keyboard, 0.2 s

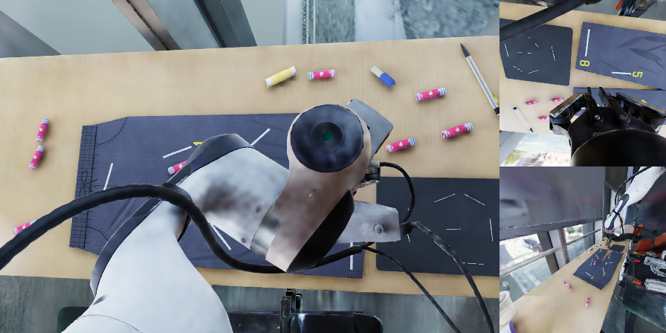R 6 775 110, 2 100 2, -100 2 -8, 20. Camera 850, -17 97 18, 99 17 0

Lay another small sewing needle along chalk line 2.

> d45 f3 s6 e17
